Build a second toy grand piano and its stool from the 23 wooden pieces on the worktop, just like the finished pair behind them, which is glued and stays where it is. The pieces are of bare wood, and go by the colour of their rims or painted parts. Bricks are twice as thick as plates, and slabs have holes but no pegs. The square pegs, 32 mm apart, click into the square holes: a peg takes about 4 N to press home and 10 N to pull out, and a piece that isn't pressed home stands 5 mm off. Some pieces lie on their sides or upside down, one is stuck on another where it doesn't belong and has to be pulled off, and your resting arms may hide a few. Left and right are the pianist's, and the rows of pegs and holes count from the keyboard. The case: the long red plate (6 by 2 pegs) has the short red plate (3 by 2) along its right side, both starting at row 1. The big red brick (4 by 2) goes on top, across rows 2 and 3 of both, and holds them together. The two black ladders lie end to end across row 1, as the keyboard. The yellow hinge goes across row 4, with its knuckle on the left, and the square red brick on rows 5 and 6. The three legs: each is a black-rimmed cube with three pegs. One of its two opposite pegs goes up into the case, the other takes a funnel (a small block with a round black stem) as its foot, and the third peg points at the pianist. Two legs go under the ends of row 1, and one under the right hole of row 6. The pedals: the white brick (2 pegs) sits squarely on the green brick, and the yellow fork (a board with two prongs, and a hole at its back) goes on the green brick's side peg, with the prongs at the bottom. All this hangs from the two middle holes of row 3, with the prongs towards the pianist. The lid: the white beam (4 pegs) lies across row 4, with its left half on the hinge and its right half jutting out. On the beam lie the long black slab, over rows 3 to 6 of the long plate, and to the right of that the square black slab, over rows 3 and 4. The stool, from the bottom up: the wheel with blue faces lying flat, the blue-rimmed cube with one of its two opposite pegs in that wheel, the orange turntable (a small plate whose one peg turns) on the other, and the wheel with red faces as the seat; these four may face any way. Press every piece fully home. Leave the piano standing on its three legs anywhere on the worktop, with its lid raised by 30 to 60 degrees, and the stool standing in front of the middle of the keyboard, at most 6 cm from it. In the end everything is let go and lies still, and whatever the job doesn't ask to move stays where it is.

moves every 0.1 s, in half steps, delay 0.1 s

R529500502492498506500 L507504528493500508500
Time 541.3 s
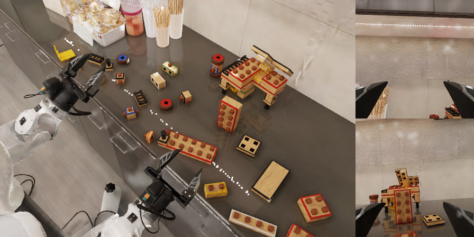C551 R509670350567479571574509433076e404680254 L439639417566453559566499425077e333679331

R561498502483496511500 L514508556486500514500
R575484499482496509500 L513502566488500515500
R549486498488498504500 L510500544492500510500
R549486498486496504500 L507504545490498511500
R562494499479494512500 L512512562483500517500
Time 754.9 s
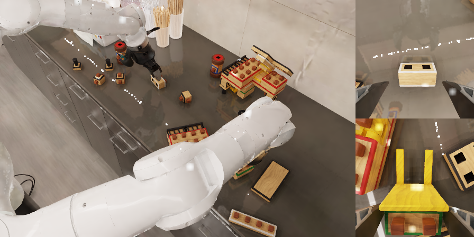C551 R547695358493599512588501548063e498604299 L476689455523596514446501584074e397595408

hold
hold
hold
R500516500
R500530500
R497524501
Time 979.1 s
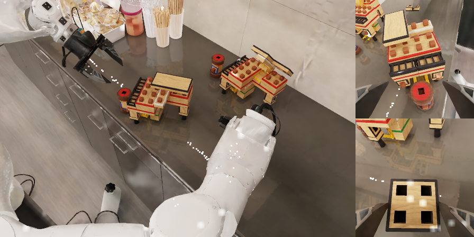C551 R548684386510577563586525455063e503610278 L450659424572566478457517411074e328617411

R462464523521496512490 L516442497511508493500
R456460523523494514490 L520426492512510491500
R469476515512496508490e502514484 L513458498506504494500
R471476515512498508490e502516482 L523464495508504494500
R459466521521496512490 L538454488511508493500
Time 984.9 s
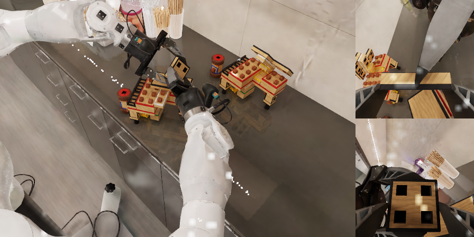C551 R499643409471497596557580520063e503626271 L502646409581555481448554434063e369617420

L499500502500500500460
hold
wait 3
R498500499500500500514
R498500499500500500513
R500500500500500500511
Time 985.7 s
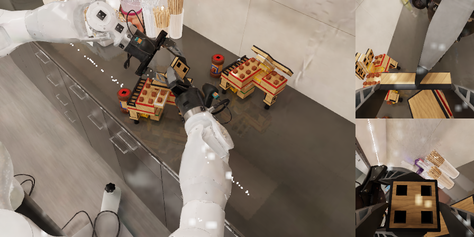C551 R499643409471497596557580520068e503626270 L502646409581555481447554434063e369617420

hold
hold
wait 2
R508500477
R513502458
R513502456
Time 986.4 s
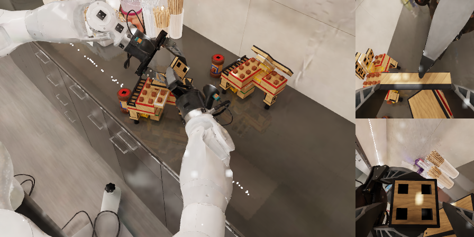C551 R500643406471497596557579520075e502626269 L502646409581555481448554434063e369617420

R502504477
R502502482
R502502477
R506504477
R502504482
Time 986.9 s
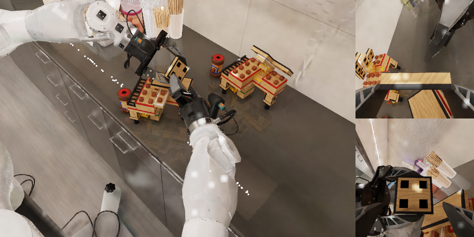C551 R502643400471497596557579520075e502625262 L502646409581555481448554434063e369617420

R502502484
R501502485
R501502485
R502502484
R501502490
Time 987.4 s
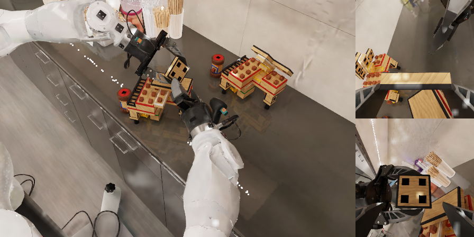C551 R503643396471497596557579520075e501625259 L502646409581555481448554434063e369617420

R499502496
hold
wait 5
R511500481 L494502500515500505490
R525500460 L488504498530500511490
R538502446 L487502493531502509490
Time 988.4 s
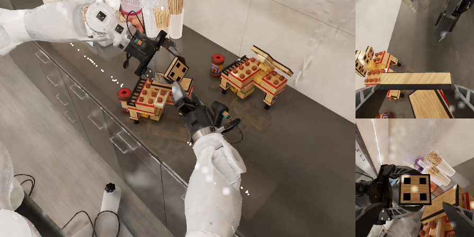C551 R504643392470497595557580521075e501624256 L501647410579559486446557438063e369616420

R541500442 L490506492528504510490
R539500450 L491506495522502510490
R538500452 L494500494521502507490
R541498444 L491504497523504508490
R547498440 L491504495523504508490
